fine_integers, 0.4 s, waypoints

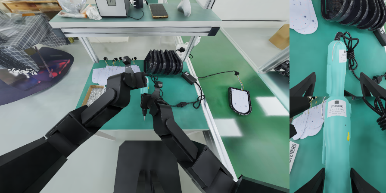R 471 23 95, 72 38 -58, 8 -88 -47, 38. L 523 51 163, 60 -37 -71, -8 -91 41, 66. Base. Camera 217 26 537, 50 0 -87, 0 -100 0
47058,2302,9497,-24260,1632,-10756,3780,52266,5134,16262,25645,861,8847,6583,0,0,0

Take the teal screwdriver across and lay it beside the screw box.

47305,2366,10608,-23998,1617,-11021,2044,52439,5023,16341,25634,850,8864,6758,0,0,5
